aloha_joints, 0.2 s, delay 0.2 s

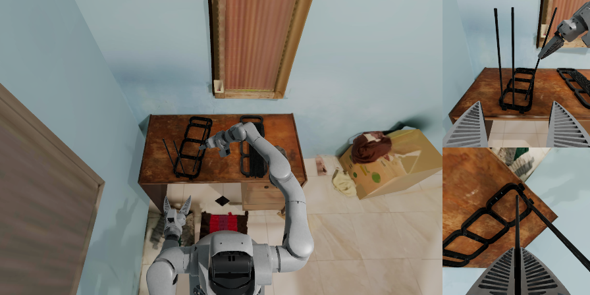R joints 40 -8 -99 -44 -76 50 -17, 658 152 271, 21 64 -74, -66 65 38, 8. L joints 127 -4 -8 -163 -5 17 -5, 340 265 273, 93 1 -37, 1 -100 1, 119. Camera -97 30 1513, 52 0 -85, -1 -100 -1
[2.217, -0.064, -0.137, -2.839, -0.090, 0.302, -0.089, 0.99, 0.694, -0.138, -1.732, -0.762, -1.320, 0.865, -0.305, 0.06]

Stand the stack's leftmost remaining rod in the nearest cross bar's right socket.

[2.217, -0.064, -0.137, -2.839, -0.090, 0.302, -0.089, 0.99, 0.688, -0.175, -1.724, -0.835, -1.295, 0.855, -0.246, 0.00]
